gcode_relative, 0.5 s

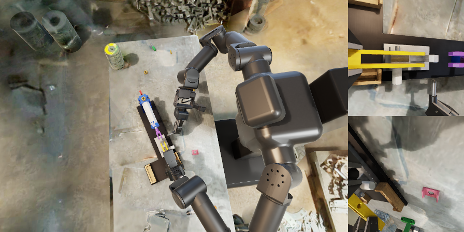R 311 -76 85, 30 72 -62, -19 69 70, 16. L 362 102 98, 13 -45 -88, -96 -29 1, 27. Camera 364 209 1220, -4 -31 -95, -99 12 0

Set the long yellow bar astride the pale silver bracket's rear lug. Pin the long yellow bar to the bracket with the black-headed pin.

T1 G91 G1 X13.3 Y5.1 Z0.1 A0.1 B-0.3 C0.5 S0.0
T2 G91 G1 X-0.1 Y-0.1 Z-0.1 A0.0 B0.0 C0.0 S0.0
